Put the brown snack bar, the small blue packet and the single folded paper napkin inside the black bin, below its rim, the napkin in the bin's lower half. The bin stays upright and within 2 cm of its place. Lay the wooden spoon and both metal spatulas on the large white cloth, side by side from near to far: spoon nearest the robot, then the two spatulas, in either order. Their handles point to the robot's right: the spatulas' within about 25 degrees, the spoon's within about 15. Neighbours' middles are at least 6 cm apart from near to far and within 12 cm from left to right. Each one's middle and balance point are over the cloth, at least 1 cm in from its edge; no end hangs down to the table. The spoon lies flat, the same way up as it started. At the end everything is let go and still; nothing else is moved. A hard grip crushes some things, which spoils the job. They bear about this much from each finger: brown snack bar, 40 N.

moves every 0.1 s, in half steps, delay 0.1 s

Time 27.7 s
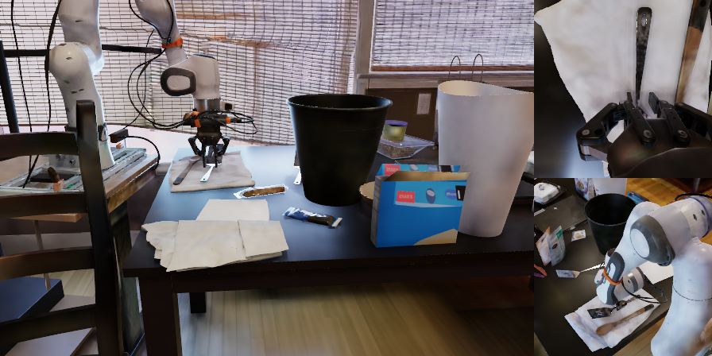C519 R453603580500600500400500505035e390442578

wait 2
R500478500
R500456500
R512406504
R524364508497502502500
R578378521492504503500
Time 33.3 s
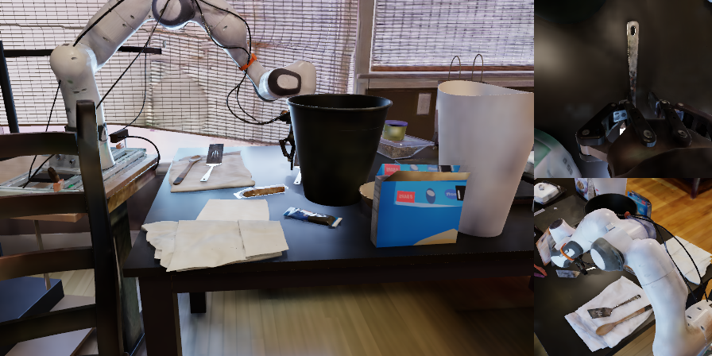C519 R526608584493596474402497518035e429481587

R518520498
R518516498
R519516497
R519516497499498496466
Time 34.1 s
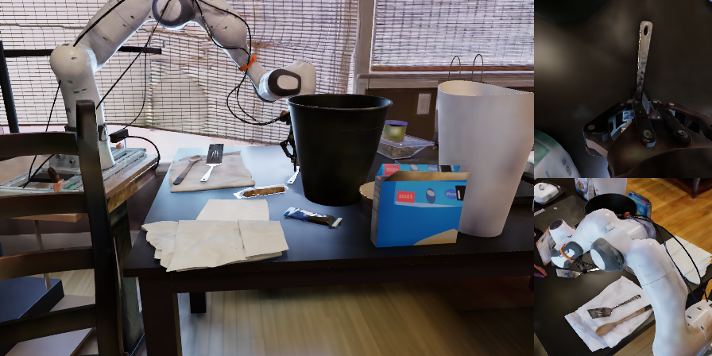C519 R526608584493596474402497517010e429481587

R516514499501500494491
R516514499501500494491
R516514499501500494491
R516514499
R514514500
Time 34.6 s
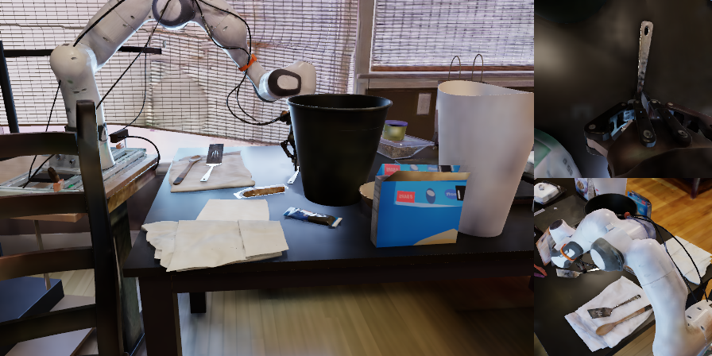C519 R526608584494596474402498517010e429481587

R512514500
R509514499
R504500499
R502486499
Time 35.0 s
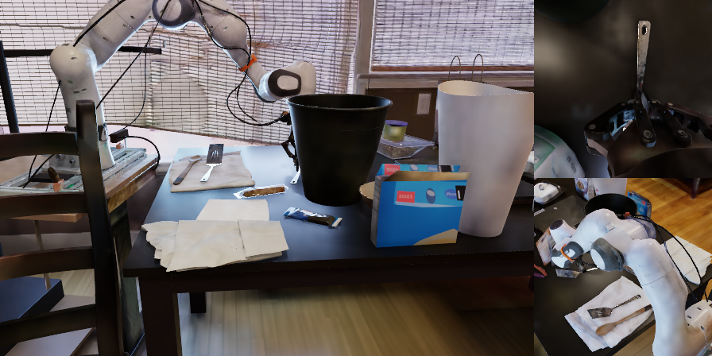C519 R527608584495597475401500517009e429481587

R498468501
R494450502
R481426515
R466402529
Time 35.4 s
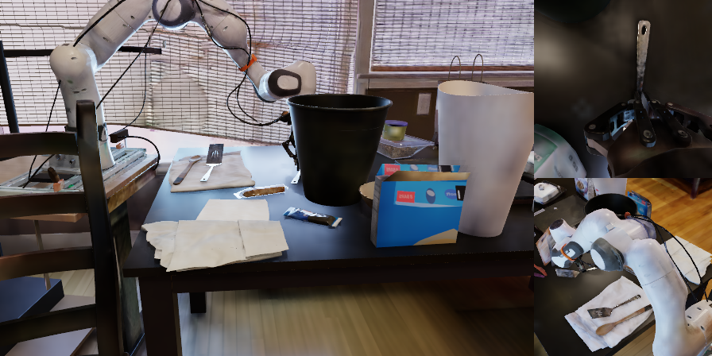C519 R528607584496597475401501517009e428480587

R453390541
R436386549
R433404539497500507491
R437422527497500507491
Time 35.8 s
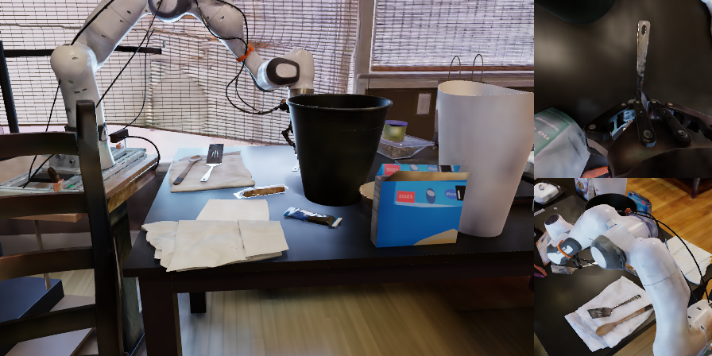C519 R527596591499597475401503517009e425474588

R446444512497500507491
R453460502498502508491
R460468497498502508491
R465470497497502507491
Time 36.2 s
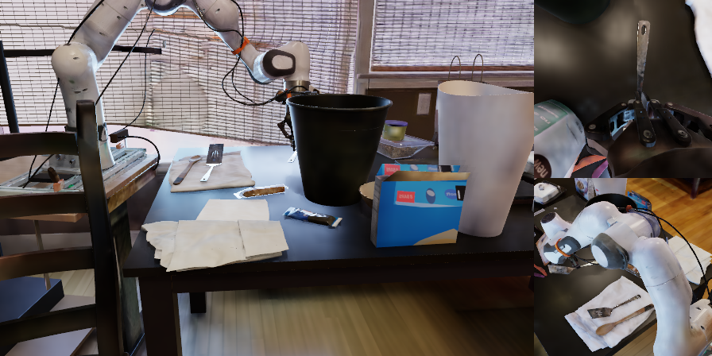C519 R524593592498597475401502516009e422470589

R466468499499500506491
R467468498499500506491
R471468500
R479474502
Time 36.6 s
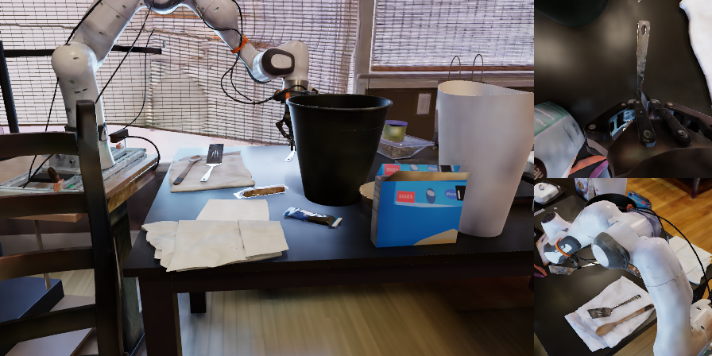C519 R522591592496597474401501517009e421468589

R488484503
R495496503
R500504500
R503508501
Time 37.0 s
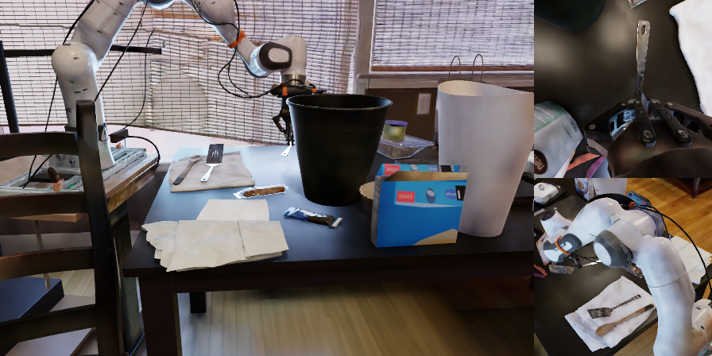C519 R520588592495597474401500517009e419466589

R506508501
R508506502
R510504501
R510504501
R510504501
R510504501
R510504501
R510504501
R508504502
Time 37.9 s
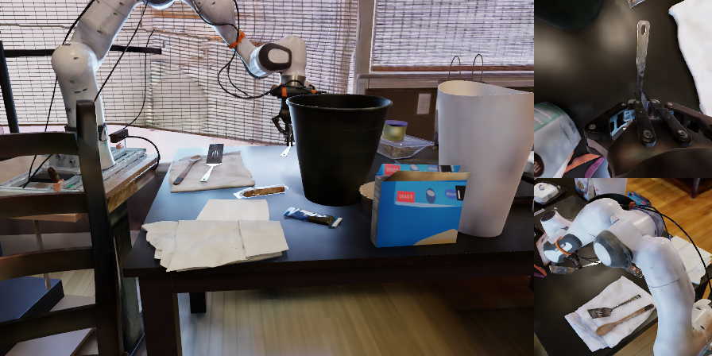C519 R520588592495597474401500517009e419466589

R507502500
R504500499
hold
hold
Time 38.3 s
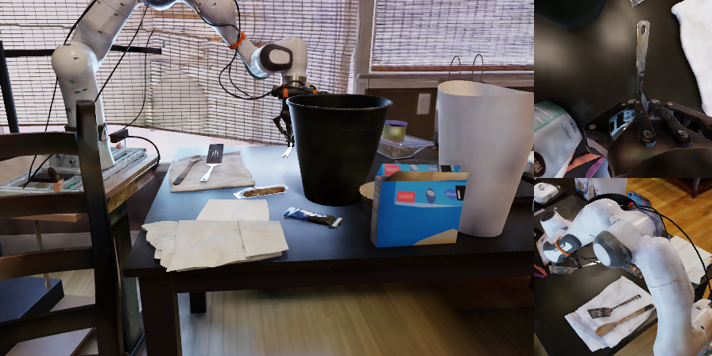C519 R520589592496597474401500516009e420466589

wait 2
R474500493
R450500490500498500491
R393502475500494500491
R339496462500490500491
R296488452498486501491
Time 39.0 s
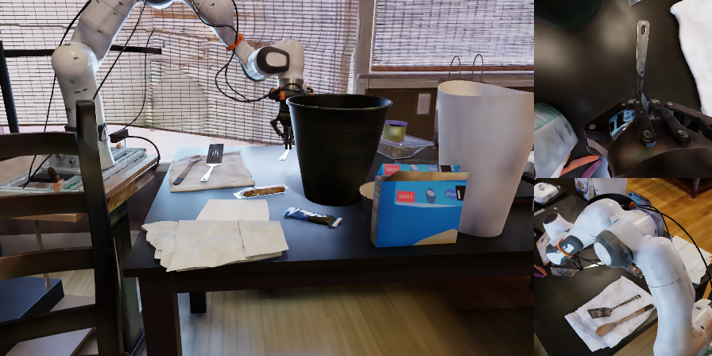C519 R514592590496597475401500514009e416462588

R270478448498486501491
R272488451500486500491
R280500456502488499491
R332528469501492497491
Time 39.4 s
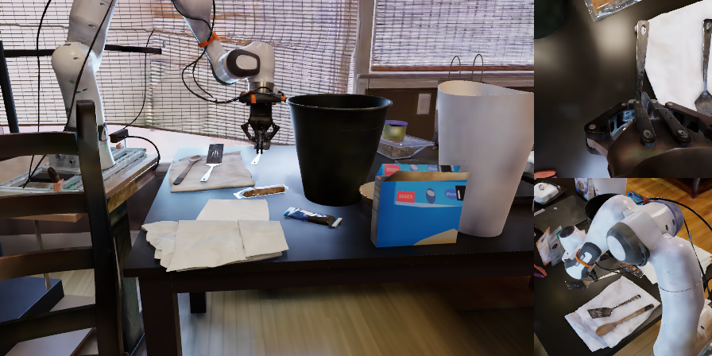C519 R487593583497596473400498506009e405452585

R383550481
R432550494
R464546500
R482528502
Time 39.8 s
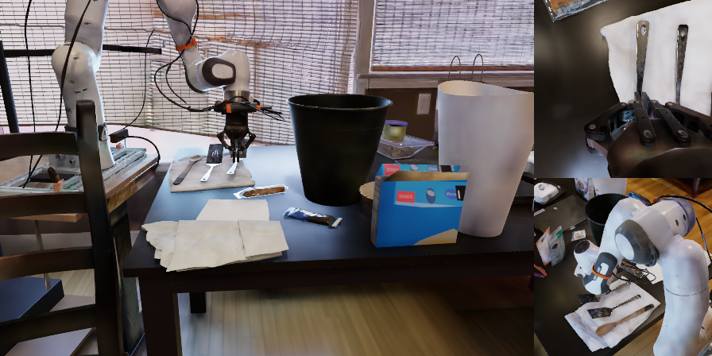C519 R473601580498597474400499504009e400448584

R489514502
R491504501
R493500500
R493498500
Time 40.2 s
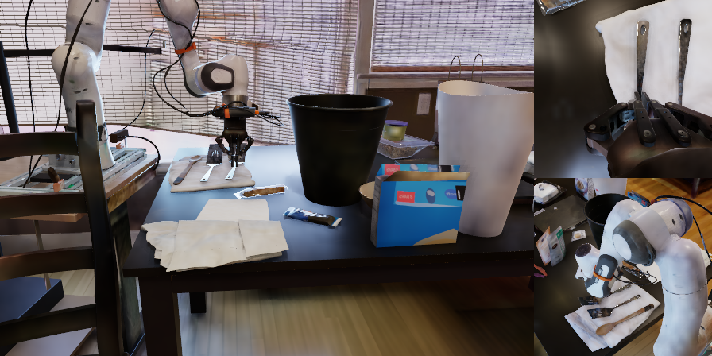C519 R473603580498597474400499504009e402449584

R493498500
R491498501499502498525
R491498501500502500525
R491498501502502499525
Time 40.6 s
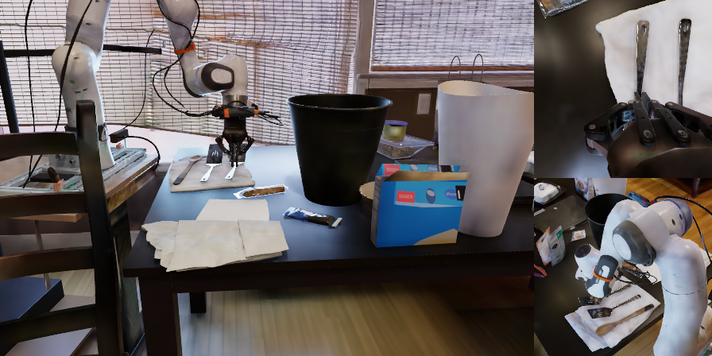C519 R473603580499596474400500505019e401449584

R493498500502500499515
R494496499500500500506
R496496498
R499494498
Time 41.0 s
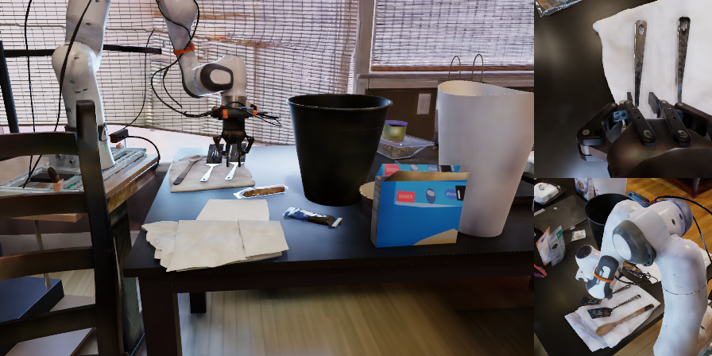C519 R472603580499597474400500505034e401449584

R499494498
R499496498
hold
hold
